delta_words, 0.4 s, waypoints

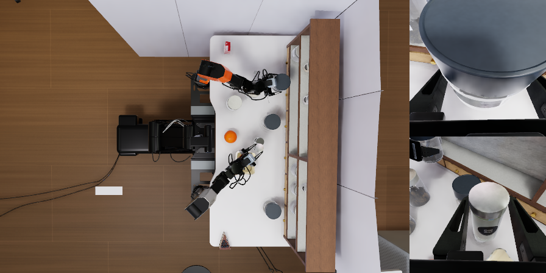R 282 1779 -107, 77 22 60, 61 -1 -79, 43. L 402 1858 230, 92 36 15, 16 0 -99, 85. Camera 2001, 1 100 -3, 100 -1 0

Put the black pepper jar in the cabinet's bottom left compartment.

R right 59 up 78 near 121 cw 18 tipright 1 close 14 L right 5 up 2 near 86 ccw 15 close 13
